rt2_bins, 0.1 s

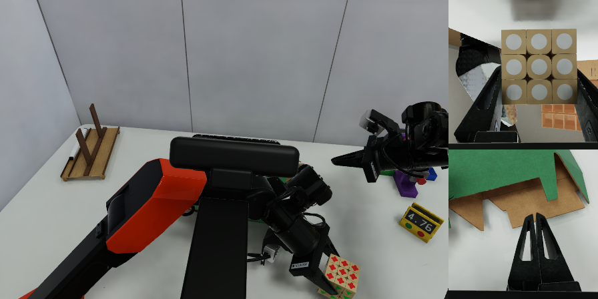R 378 -229 152, 32 81 -49, 93 -36 0, 0. L 158 -202 68, -26 -71 -66, 94 -35 0, 55. Camera -154 -37 593, 77 10 -63, 13 -99 0

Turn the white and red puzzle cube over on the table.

0 128 128 128 128 128 128 255 128 128 126 128 128 128 122
